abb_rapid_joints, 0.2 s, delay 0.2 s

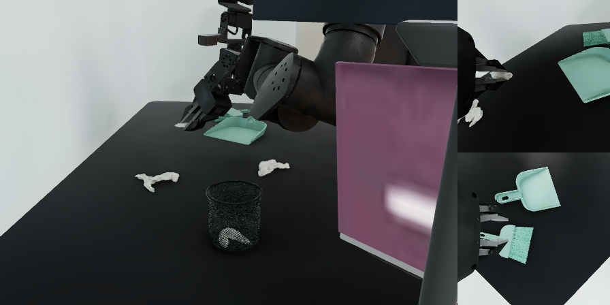R joints -71 -88 93 -122 -62 62 12, 287 -403 102, 6 6 -100, 69 -73 -1, 42. L joints -20 30 -73 -117 -86 31 -61, 356 -30 92, 63 -29 -73, -46 62 -64, 14. Camera 162 1009 401, 9 -94 -34, -100 -10 0
T_ROB_R: MoveAbsJ [-71.2,-88.1,93.3,-122.4,-62.3,62.5,11.8], vmax, fine, tool0;
T_ROB_R: g_MoveTo 41.9;
T_ROB_L: MoveAbsJ [-19.6,29.9,-72.6,-116.7,-85.9,31.3,-61.3], vmax, fine, tool0;
T_ROB_L: g_MoveTo 13.9;

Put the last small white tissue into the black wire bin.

T_ROB_R: g_MoveTo 41.7;
T_ROB_L: MoveAbsJ [-16.7,29.6,-68.8,-118.8,-84.9,33.1,-62.2], vmax, fine, tool0;
T_ROB_L: g_MoveTo 0.0;
